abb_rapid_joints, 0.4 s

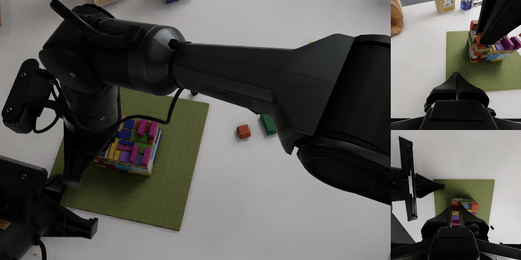R joints 65 127 -99 5 61 -16, 292 67 71, 3 13 -99, 88 -47 -4, 14. L joints -32 103 -15 1 -43 2, 271 132 13, 62 -40 -68, -54 -84 0, 0. Camera 8 -3 688, 39 -9 -92, -27 -96 -2
T_ROB_R: MoveAbsJ [64.6,126.8,-98.9,5.2,60.7,-16.0], vmax, fine, tool0;
T_ROB_R: g_MoveTo 14.4;
T_ROB_L: MoveAbsJ [-32.0,103.2,-15.1,1.0,-42.7,1.6], vmax, fine, tool0;
T_ROB_L: g_MoveTo 0.0;

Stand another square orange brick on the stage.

T_ROB_R: MoveAbsJ [65.0,127.6,-99.6,5.3,61.3,-15.7], vmax, fine, tool0;
T_ROB_R: g_MoveTo 0.0;
T_ROB_L: MoveAbsJ [-32.1,103.1,-15.2,0.9,-40.7,1.4], vmax, fine, tool0;
